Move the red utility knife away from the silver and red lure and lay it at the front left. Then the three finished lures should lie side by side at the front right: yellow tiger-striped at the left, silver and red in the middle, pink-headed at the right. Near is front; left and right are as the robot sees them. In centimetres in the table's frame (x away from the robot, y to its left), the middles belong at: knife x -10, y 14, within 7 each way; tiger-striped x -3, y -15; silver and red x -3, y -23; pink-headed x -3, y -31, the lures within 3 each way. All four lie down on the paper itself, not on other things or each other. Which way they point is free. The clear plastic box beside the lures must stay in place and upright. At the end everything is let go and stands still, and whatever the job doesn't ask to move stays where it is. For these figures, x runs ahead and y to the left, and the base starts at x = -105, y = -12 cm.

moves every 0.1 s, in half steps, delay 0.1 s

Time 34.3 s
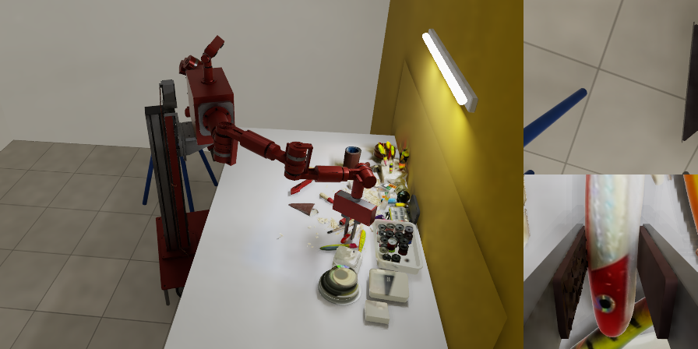C534 R581810597495600495576500435023e521721583 L423873846517598504523500403094e401754894 E476539

R484430499500514498490
R465440499500528498490
R479468498500516500490
R496492499
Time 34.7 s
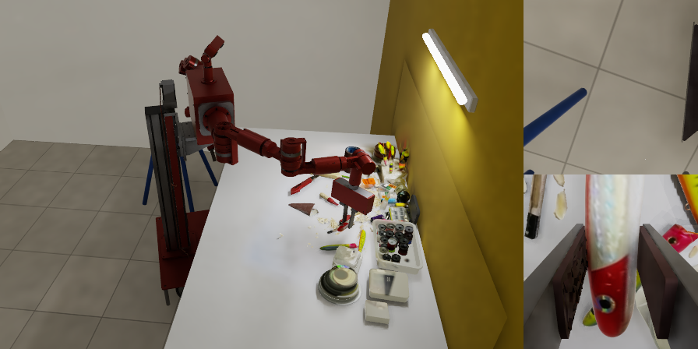C534 R577796597495600495568500426023e518715579 L423873846517598504523500403094e401754894 E476539

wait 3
R498500498e498500498
R493502495500506500490e495500493
R486504492500514498490e487500486
R479508488498520498490e480500479
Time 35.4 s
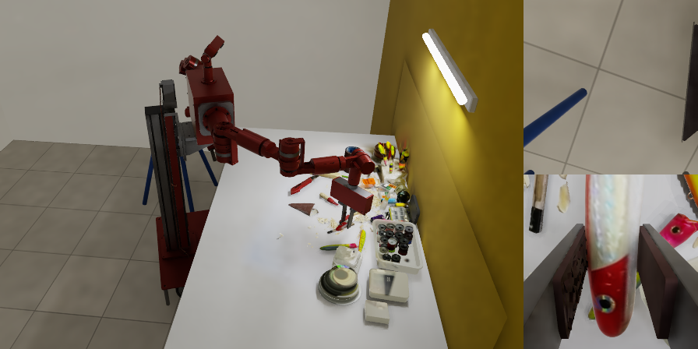C534 R575797596496600495564499423023e516715577 L423873846517598504523500403094e401754894 E476539

R472510483498524498490e475500476
R464512482497528496490e468500470
R456514482497532496490e461500467
R450514483500534498490e459500465
